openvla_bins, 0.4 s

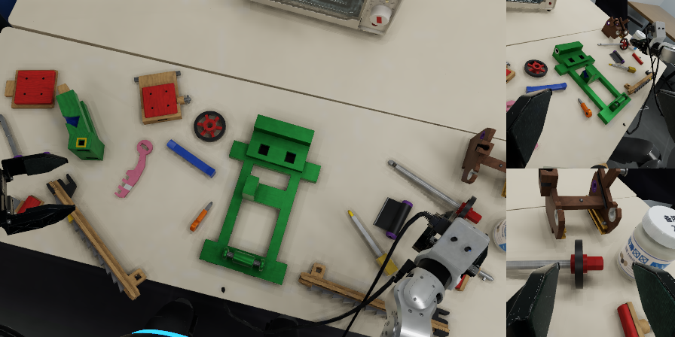R 321 90 729, 66 -53 53, 74 58 -34, 53. L -241 20 608, 93 -19 31, 36 67 -65, 82. Camera 808, 0 -26 -97

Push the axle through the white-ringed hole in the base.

128 128 128 128 128 127 164 128 128 128 128 128 128 255
